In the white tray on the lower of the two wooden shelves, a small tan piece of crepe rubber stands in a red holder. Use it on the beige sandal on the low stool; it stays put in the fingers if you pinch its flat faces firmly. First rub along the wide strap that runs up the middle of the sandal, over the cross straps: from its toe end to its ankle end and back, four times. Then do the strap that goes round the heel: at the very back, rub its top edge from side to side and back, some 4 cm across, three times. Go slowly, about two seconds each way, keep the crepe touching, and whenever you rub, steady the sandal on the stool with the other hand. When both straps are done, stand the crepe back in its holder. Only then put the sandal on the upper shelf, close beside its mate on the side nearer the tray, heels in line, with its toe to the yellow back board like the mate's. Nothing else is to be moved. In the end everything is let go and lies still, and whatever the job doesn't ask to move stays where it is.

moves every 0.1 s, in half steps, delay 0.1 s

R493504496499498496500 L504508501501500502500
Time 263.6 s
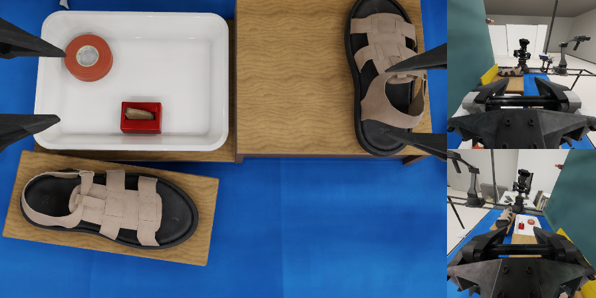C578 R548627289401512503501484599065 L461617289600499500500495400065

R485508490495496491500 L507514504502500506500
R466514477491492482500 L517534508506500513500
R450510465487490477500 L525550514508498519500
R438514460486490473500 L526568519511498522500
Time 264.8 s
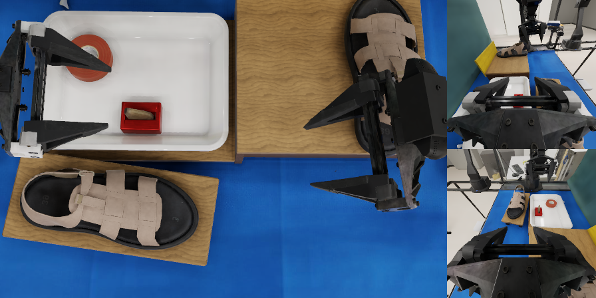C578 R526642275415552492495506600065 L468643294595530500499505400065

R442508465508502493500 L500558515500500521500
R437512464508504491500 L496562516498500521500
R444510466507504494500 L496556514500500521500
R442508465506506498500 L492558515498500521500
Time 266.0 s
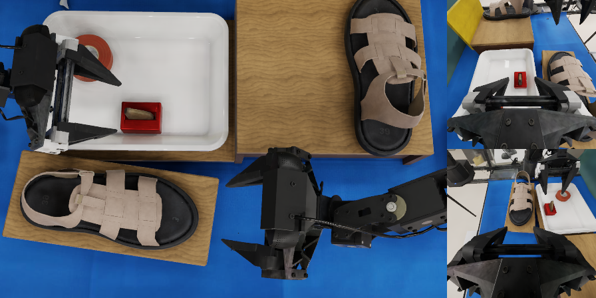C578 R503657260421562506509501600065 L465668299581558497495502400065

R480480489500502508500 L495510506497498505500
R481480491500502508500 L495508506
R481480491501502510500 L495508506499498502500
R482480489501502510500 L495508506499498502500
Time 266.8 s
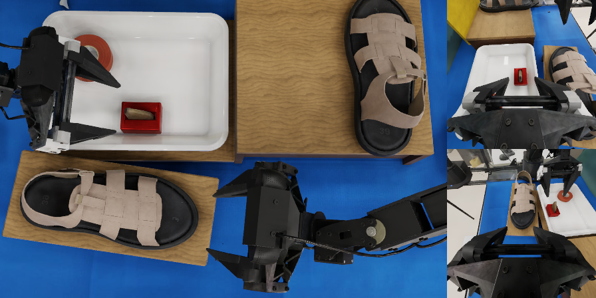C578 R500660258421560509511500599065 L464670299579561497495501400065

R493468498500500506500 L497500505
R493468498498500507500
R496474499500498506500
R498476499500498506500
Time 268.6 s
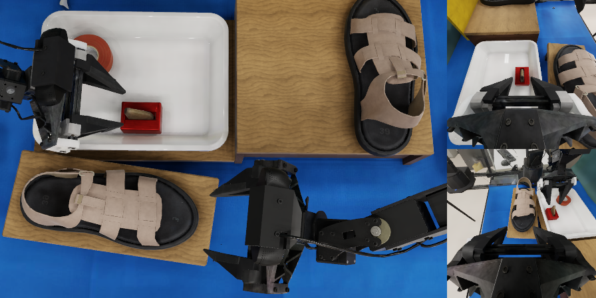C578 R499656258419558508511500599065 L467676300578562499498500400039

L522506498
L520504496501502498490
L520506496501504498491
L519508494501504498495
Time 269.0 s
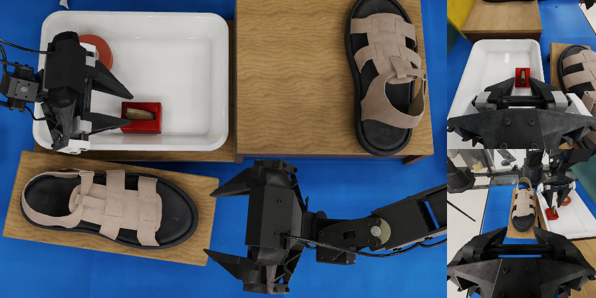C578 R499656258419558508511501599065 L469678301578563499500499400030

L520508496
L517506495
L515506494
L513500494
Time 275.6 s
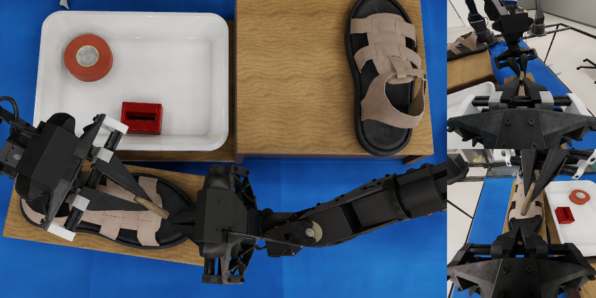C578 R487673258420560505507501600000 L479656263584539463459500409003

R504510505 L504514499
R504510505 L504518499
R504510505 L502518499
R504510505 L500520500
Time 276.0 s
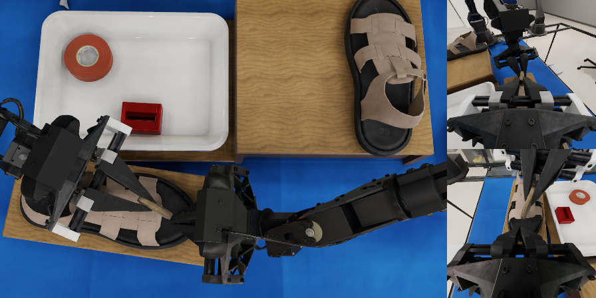C578 R487673258420560505507501600000 L481658262584539463459501409003

R504510505 L499520498
R504510505 L498518499
R504510505 L494518500
R504510505 L492518500
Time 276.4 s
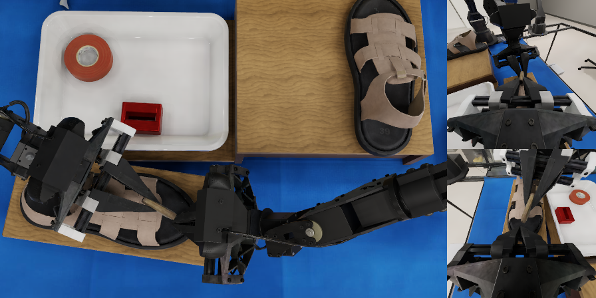C578 R487673258420560505507501600000 L482659262585538463460501408003

R504510505 L491514498
R504510505 L492514500
R502508506 L489512499
R504510505 L489514499
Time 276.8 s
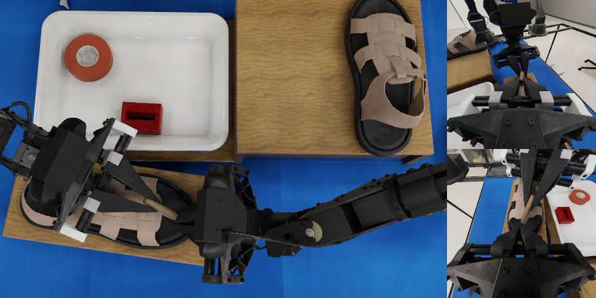C578 R487673258420560505507501600000 L482660262585537463460501408003

R504510505 L489512499
R504510505 L492510500
R504510507 L492508500
R502508506 L494508500
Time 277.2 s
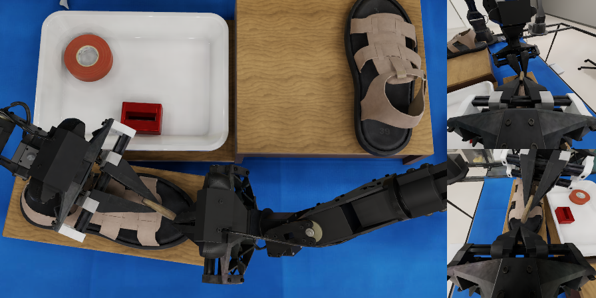C578 R487673258420560505507501600000 L481660262585538463460500408003

R504510505 L496506501
R502510506 L496504501
R502508506 L498504501
R502508506 L498504501
R504508505
R502508506 L498504501
R504510505 L498504499
R502508506 L498504501
R504510505 L498504499
R502508506
R504508505
R504510507
R504508505
R502508506
R502508506 L492504488
R504508505 L484506473
R503508503 L473506472
R503508503 L463504473
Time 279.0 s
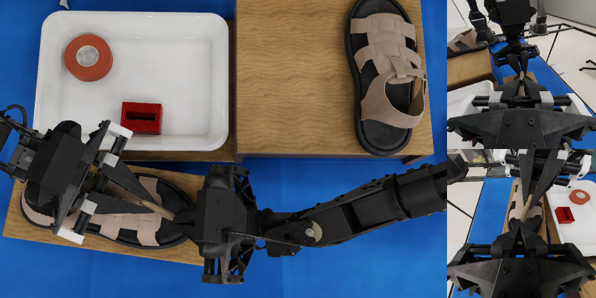C578 R486673258420560505507501600000 L480660262586537465462501408003

R502508506 L456506477501506502498
R502508506 L457504488
R502508506 L458498500
R502508506 L458496506
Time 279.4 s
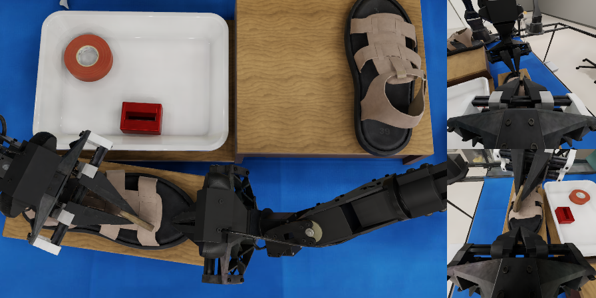C578 R486673258420560505507501600000 L472660258585537462459500409003

R504510507 L459494508
R504508505 L457494510
R502508506 L459492510
R504508505 L457494510
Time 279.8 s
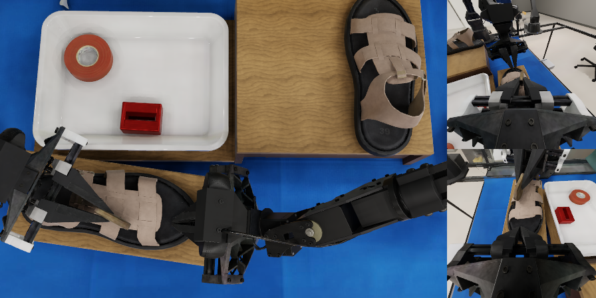C578 R486673258420560505507501600000 L465658260585537462459501409003

R502508506 L459496510
R504508505 L461496509
R504510505 L465492508
R502508506 L468490511
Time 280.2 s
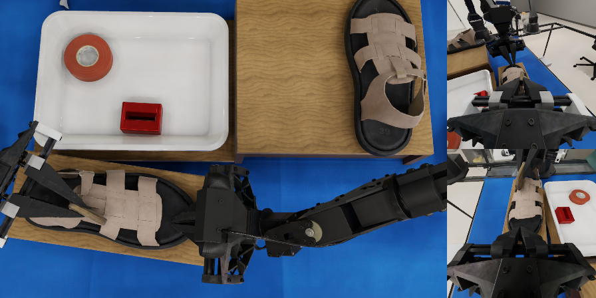C578 R486673259420559505507501600000 L457657261585537462459501409003

R505510503 L474490512
R507512502 L480492510
R506510500 L497496511
R507512502 L513496509
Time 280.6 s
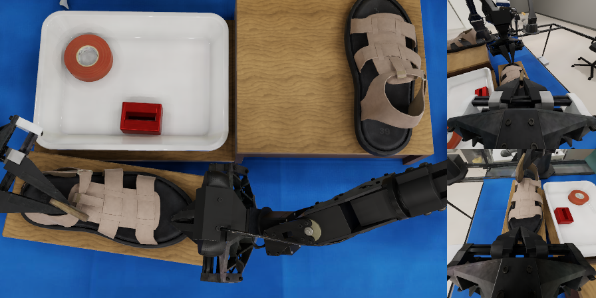C578 R486673259420559505507501600000 L453655262584537461458500409003

R507510502 L528502511
R507510502 L537508512
R507510502 L547510511
R507510502 L551512512
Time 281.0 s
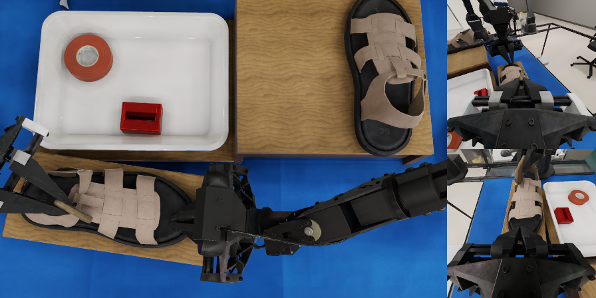C578 R486673259420559505507501600000 L456656261583538459456500410003

R506510500 L557508508501494502498
R506510500 L558504506
R506510500 L559506504500494500498
R506510500 L561508503500494500498
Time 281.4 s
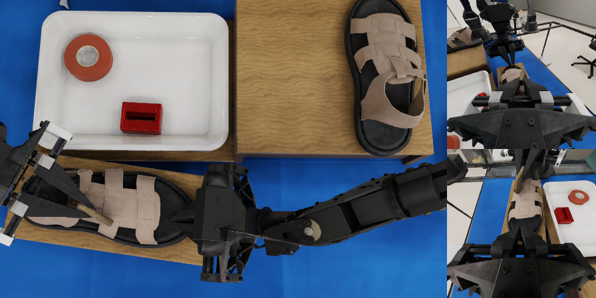C578 R486673259420559505507501600000 L463658260583538459456500410003

R506510500 L562508505500494500498
R506510500 L562506505500494500498
R506510500 L560504505499494498498
R504508501 L559504508499494498498
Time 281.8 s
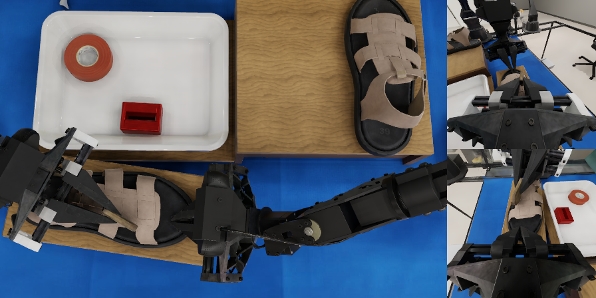C578 R486673259420559505507501600000 L471660258583539460456500410003

R504508501 L557502510499494498498
R507510502 L554500513499494498498
R505508503 L548498515501492498498
R506510500 L543496519499492498498
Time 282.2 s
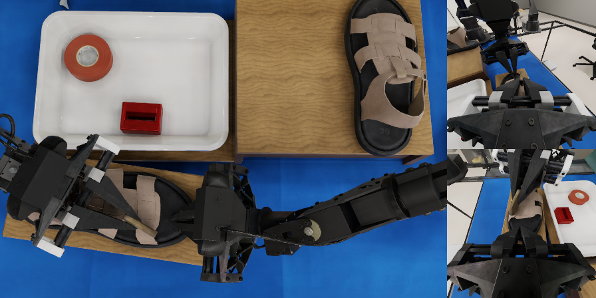C578 R486673259420559505507501600000 L476662257582539459455500410003

R505508503 L526496517499492498498
R504508501 L511498516499492498498
R505508503 L496496514499492498498
R505510503 L484494511499494498498
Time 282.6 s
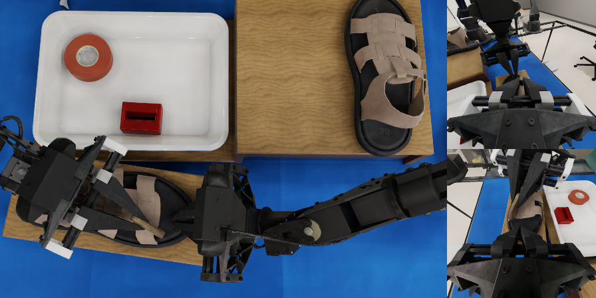C578 R486673259420559505507501600000 L477662257583539460457500410003

R505508503 L474494512
R504508501 L469494507
R505508503 L464494511
R505508503 L462494511
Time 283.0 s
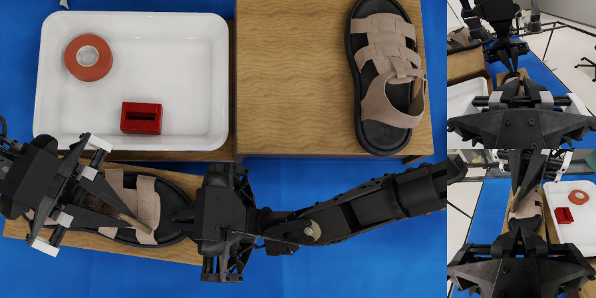C578 R486673259420559505507501600000 L472661258584539461458500409003

R506510500 L460492514
R505508503 L460492514
R504508501 L460492514
R504508501 L460490512
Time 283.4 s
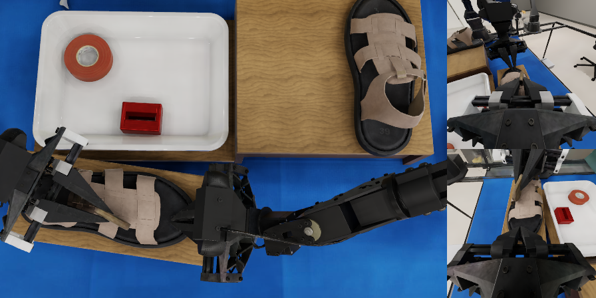C578 R486673259420559505507501600000 L465659260584538462458501409003

R505508503 L459494508
R505508503 L460496507
R505508503 L465490508
R504508501 L469488509
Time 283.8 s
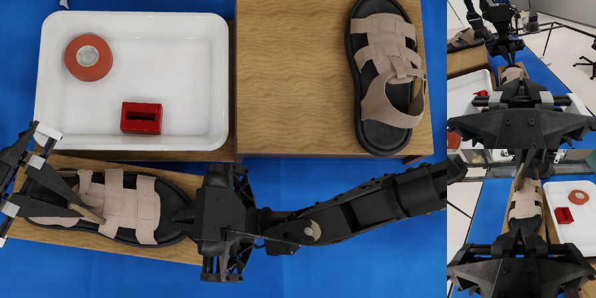C578 R486673259420559505507501600000 L457657261584538462458501409003

R505508503 L476488511
R508508498 L482490511
R508508498 L499492511
R506510498 L514494513
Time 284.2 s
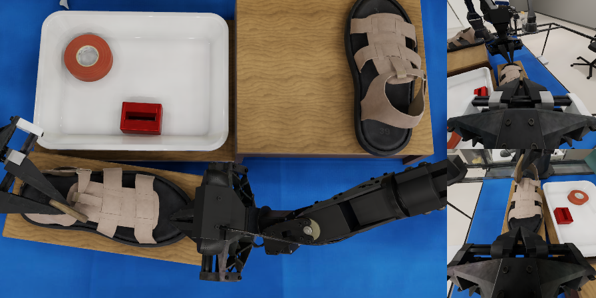C578 R486673259420559506508501600000 L453655261584538460457500410003

R506508500 L529500512
R506508498 L539508514
R506508498 L550510513500494500498
R506508498 L553508512502494499498
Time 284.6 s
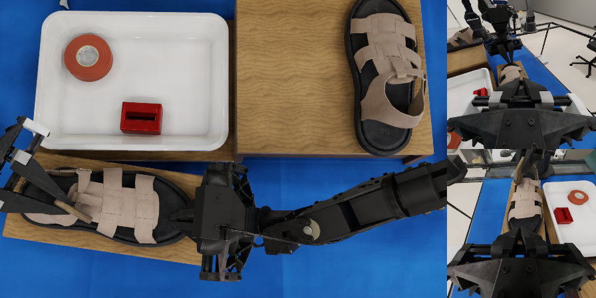C578 R486673259420559506508501600000 L456657261583538459455500410003

R506508498 L557506508500492500498
R506508498 L558504506500492500498
R506508498 L559504504498492501498
R506508498 L561508503500494500498
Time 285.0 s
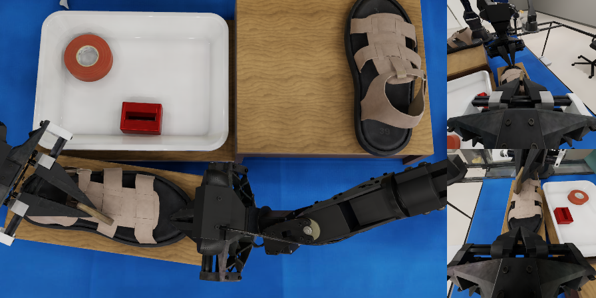C578 R486673259420559506508501600000 L463658260583539460457500410003

R506506498 L561506501
R506508498 L561506503
R506508500 L557504504
R506508498 L554502507
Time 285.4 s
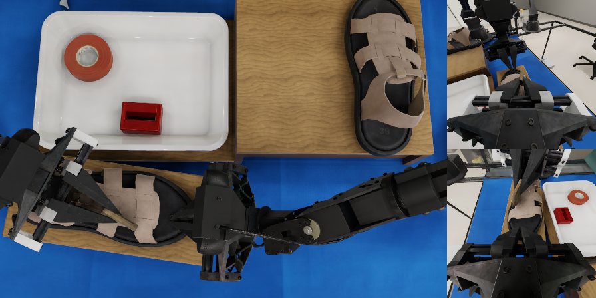C578 R486673259420559506508501600000 L470661258583539460456500410003

R504506499 L545500510499494498498
R506506498 L541496513499494498498
R506508498 L538494516499494496498
R506508498 L538494516499494496498
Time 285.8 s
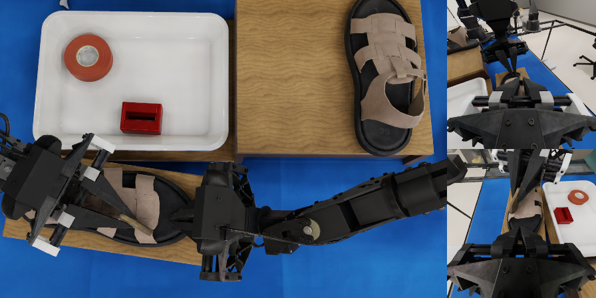C578 R486673259420559506508501600000 L474662257582540459455501411003

R506508498 L537494518499492498498
R506508498 L537494518499492498498
R505506496 L537494518499492498498
R505506496 L533494520499492498498
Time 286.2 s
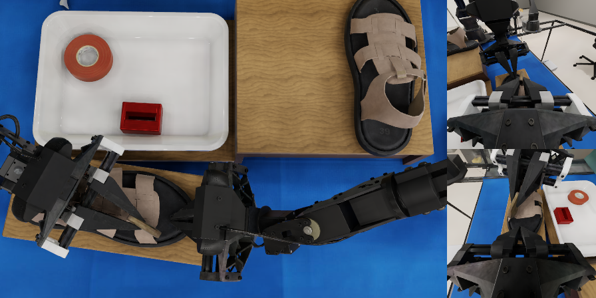C578 R486673259420559506508501600000 L477662257582540459455501411003

R505506496 L529494521499492498498
R506508498 L525492522499492496498
R506508498 L523490520499492496498
R506508498 L521490523499492496498
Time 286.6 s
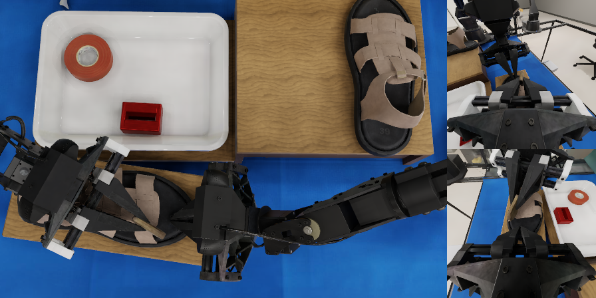C578 R486673259420559506508501600000 L478662256582539459455500411003

R506508498 L521490523499492498498
R505506496 L521492521499492498498
R505506496 L521490523499492496498
R504506499 L521492521499492498498
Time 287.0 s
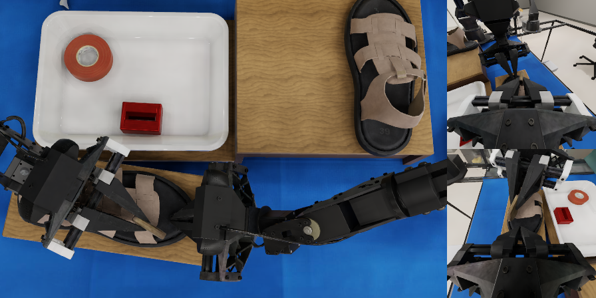C578 R486673259420559506508501600000 L478662256582539459455500411003

R506506498 L521490521499492496498
R506506498 L521492521499492498498
R505506496 L521492523499490498498
R504506499 L521490523499492496498
R505506496 L521490521499492496498
R505506496 L519492522499492498498
R506508498 L519490522499492498498
R506508500 L519490522499492498498
R506510500 L507492523499492498498
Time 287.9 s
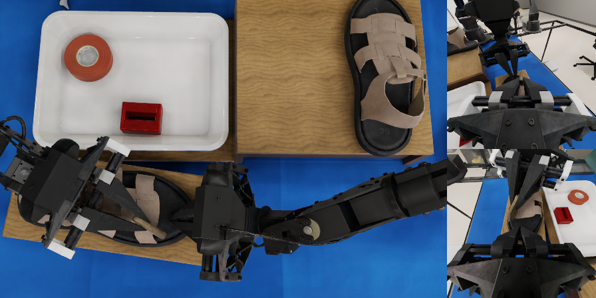C578 R486673259420559506508501600000 L478662256582540459455500411003

R505512496 L493494525499492498498
R506514498 L485492521499492496498
R506514498 L480494516499492498498
R506514498 L474494512499494498498
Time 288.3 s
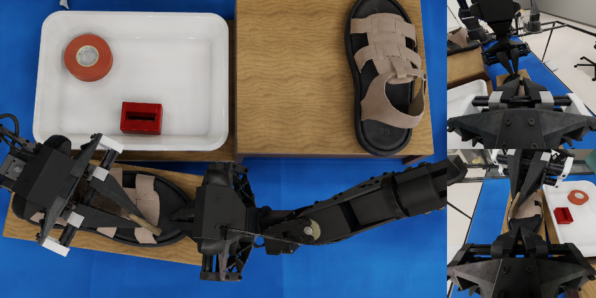C578 R486673259419559506508501600000 L476661258583539461457500410003

R506514498 L469494507
R506514498 L465492510
R506514498 L460494512
R506514498 L458492514
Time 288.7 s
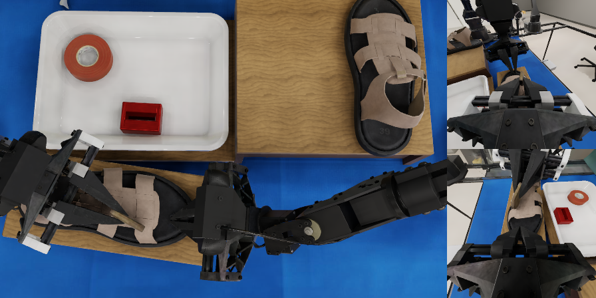C578 R486673259419559506507501600000 L469660259584538461458500409003

R506516498 L458490514
R506514498 L460490514
R506512498 L458492512
R505512496 L460494507
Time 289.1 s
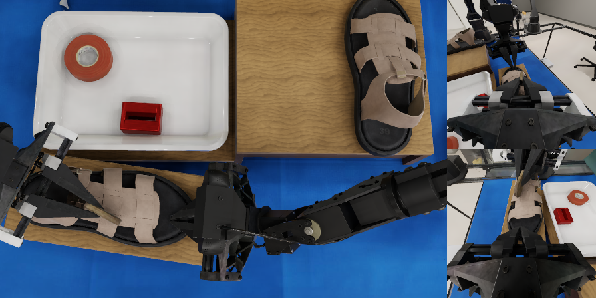C578 R486673259419559506507501600000 L462658261585537462459501409003

R505512496 L462494507
R504514499 L466490506
R506514498 L469488509
R506514498 L476488509
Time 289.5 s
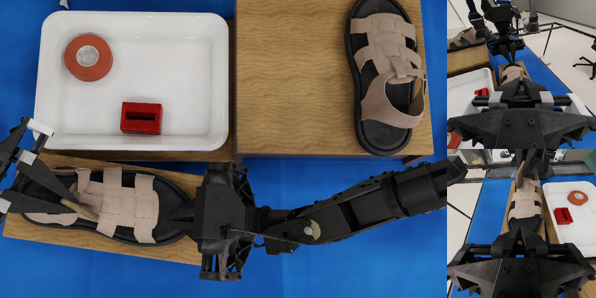C578 R486673260419559506508501600000 L455656262585537462459500409003

R507514496 L480492510
R508514498 L498494509
R507514496 L513494509
R506516498 L528502511
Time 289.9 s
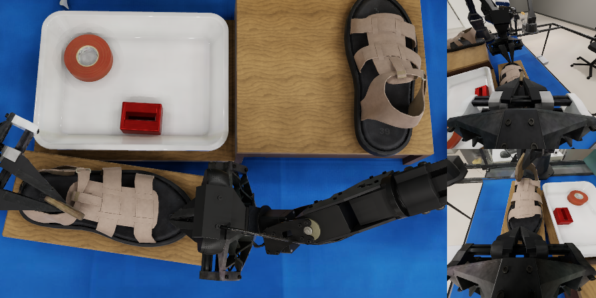C578 R486673260419559506508501600000 L452655262584537460457500410003

R508516498 L539508512
R507514496 L547512511
R507514496 L551510510
R508514498 L554508507501494502498
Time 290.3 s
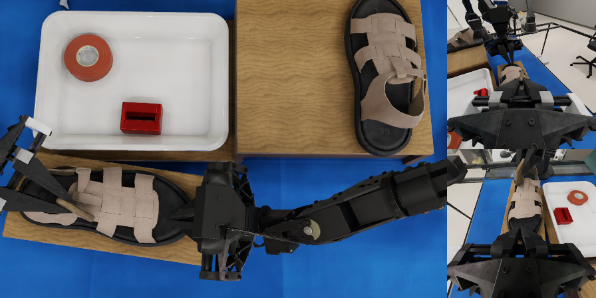C578 R486673260419559506508501600000 L457657262583538459456501410003

R507514496 L558502506500494500498
R508514498 L559506504500494500498
R507514496 L564506504499492498498
R508514498 L564506504500492500498
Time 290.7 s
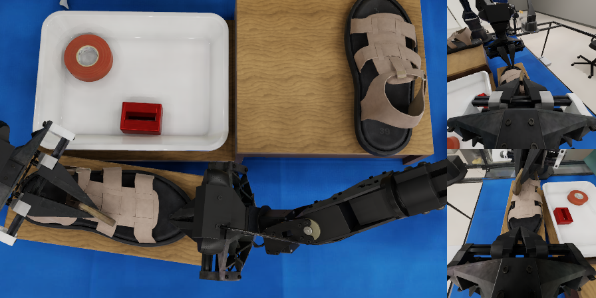C578 R486673260419559506508501600000 L464659260583538460456501410003

R507514496 L561506503500494500498
R507514496 L557504502
R507516496 L555506503
R507514496 L552502508
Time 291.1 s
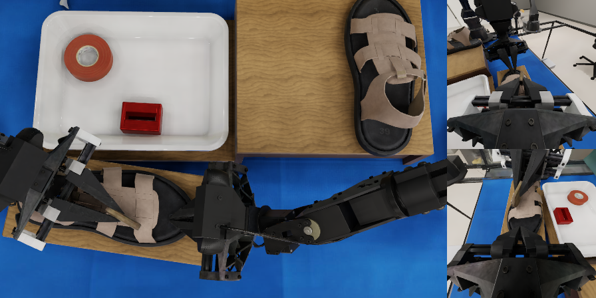C578 R486673260419559506508501600000 L471661259583539460456500410003

R505514496 L551498510499494498498
R508514498 L544496514499494498498
R508514498 L540492515499494496498
R505514496 L526494517499492498498
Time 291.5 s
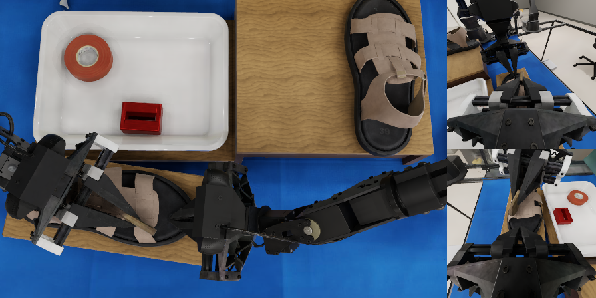C578 R486673260419559506508501600000 L475662258582539459455501411003

R507516496 L515496516499492498498
R507514496 L502494514499492498498
R507514496 L493494510499492498498
R508514498 L480492510499494498498
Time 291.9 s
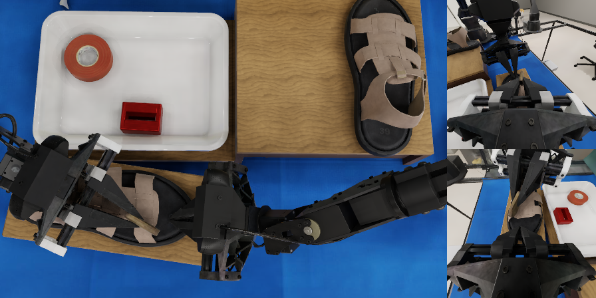C578 R486673260419559506508501600000 L475662258583539461457501410003

R508514498 L472492510
R507514496 L465490510
R508514498 L462492511
R506514498 L460492514
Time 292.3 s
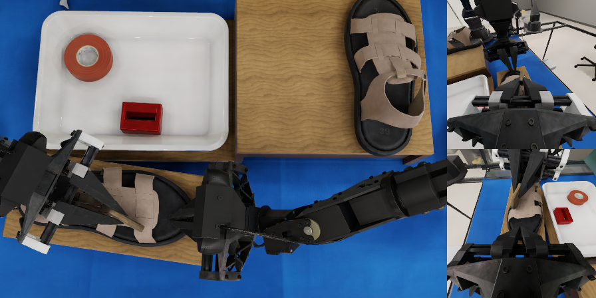C578 R486673260419559506508501600000 L469660259584538461458500409003

R508514498 L461490516
R507514496 L458490514
R507514496 L458490512
R505514496 L460490507
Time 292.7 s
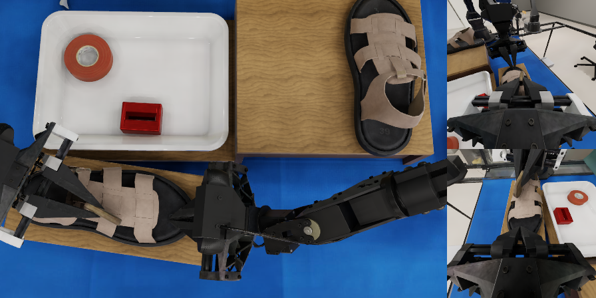C578 R486673260419559506508501600000 L461658261585538462459501409003

R508514498 L462494507
R508514498 L467488508
R508514498 L471486508
R507514496 L478486511
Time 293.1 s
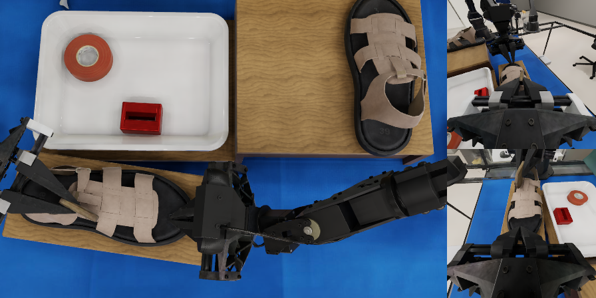C578 R486673260419559506508501600000 L455657262584538462459501409003

R507516496 L482490511
R508516493 L498492509
R508514493 L515492510
R509516495 L528500511
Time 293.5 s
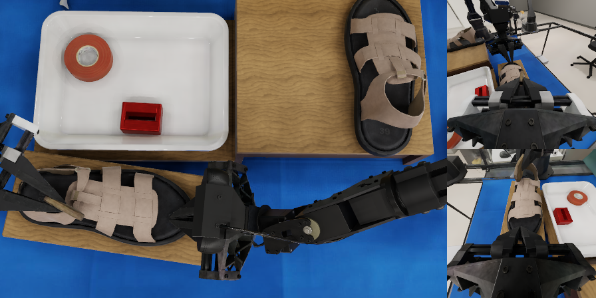C578 R486673260419559506508501600000 L452656262583538460457500410003

R507516496 L539506512
R507514496 L547508511
R507514496 L551510510500494500498
R507514496 L556506507500494500498
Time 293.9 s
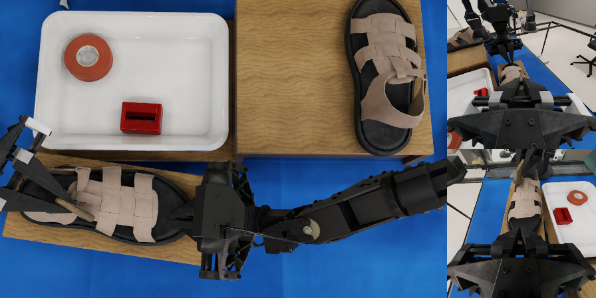C578 R486673260419559506508501600000 L456658262583539459456501410003

R507514496 L559500504498494499498
R509516495 L562504505498492501498
R507514496 L563504502499492498498
R507514496 L564506504499492498498
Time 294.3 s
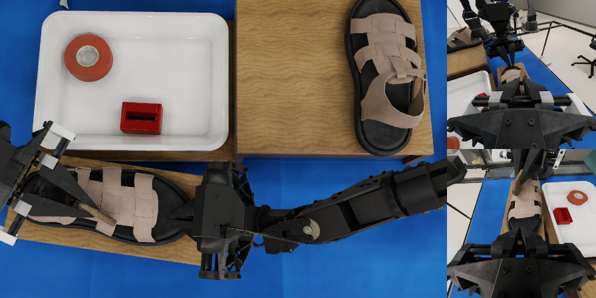C578 R486673260419559506508501600000 L464659261583539460457501410003

R508514493 L559506502
R508514493 L545500504
R508514493 L541500505
R507514496 L539500505
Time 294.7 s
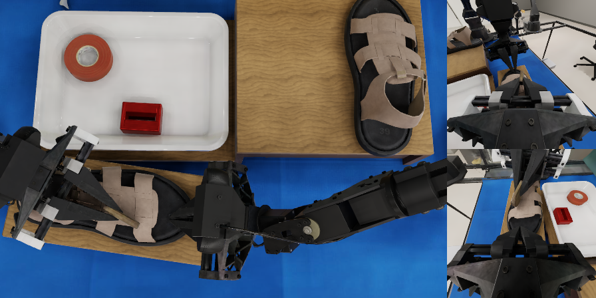C578 R486673260419559506508501600000 L470661259583539461457500410003

R507514496 L540500507
R508514493 L538498510
R507514494 L536496510
R507514496 L537494512
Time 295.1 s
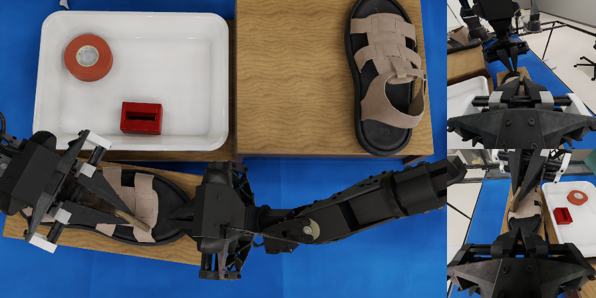C578 R486673260419559506508501600000 L473662258583539460457500410003

R507514496 L533494513
R507514496 L534492515
R507514496 L534492517
R507514496 L530490518499494498498
